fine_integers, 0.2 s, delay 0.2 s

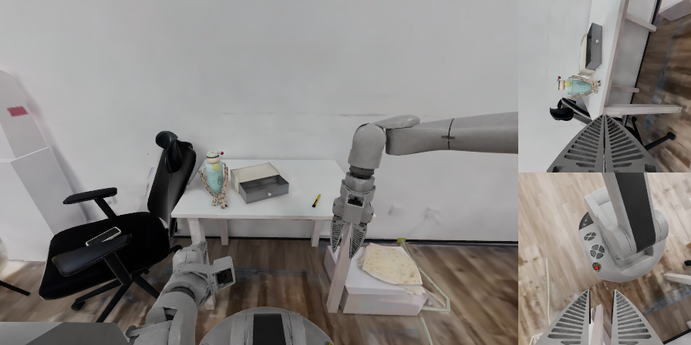R 202 -223 94, -12 6 -99, 45 89 -1, 38. L 202 188 118, 91 10 -40, -38 -18 -91, 0. Base. Camera -243 25 585, 89 0 -46, -1 -100 -1
20161,-22330,9444,-7015,-29244,-405,3777,20164,18816,11819,-16824,13135,-10049,0,0,0,0

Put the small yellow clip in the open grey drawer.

20190,-22333,9461,-7020,-29242,-399,3732,20157,18815,11826,-16822,13129,-10053,0,2036,-135,-17
